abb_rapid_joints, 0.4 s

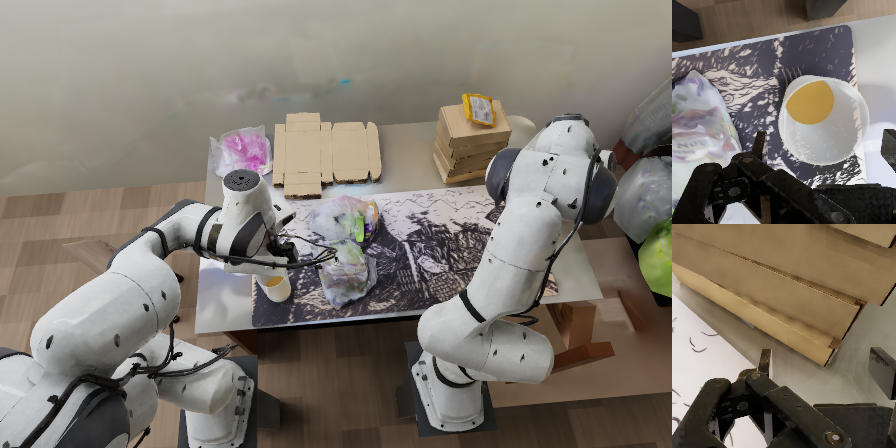R joints -22 42 -19 -102 74 121 46, 597 -601 40, 51 47 -72, 68 -74 0, 76. L joints -25 -32 -7 -162 -9 124 -19, 257 136 192, -12 1 -99, 14 99 -1, 88. Camera -137 -19 1165, 46 -2 -89, -8 -100 -2
T_ROB_R: MoveAbsJ [-21.7,42.1,-19.3,-102.4,74.2,121.0,45.7], vmax, fine, tool0;
T_ROB_R: g_MoveTo 76.1;
T_ROB_L: MoveAbsJ [-24.5,-32.4,-7.2,-162.1,-8.7,123.6,-19.1], vmax, fine, tool0;
T_ROB_L: g_MoveTo 87.5;

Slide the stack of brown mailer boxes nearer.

T_ROB_R: MoveAbsJ [-20.1,44.3,-17.5,-101.0,75.9,123.6,45.6], vmax, fine, tool0;
T_ROB_R: g_MoveTo 75.9;
T_ROB_L: MoveAbsJ [-26.4,-23.6,-6.2,-156.9,-9.0,131.3,-11.8], vmax, fine, tool0;
T_ROB_L: g_MoveTo 80.5;
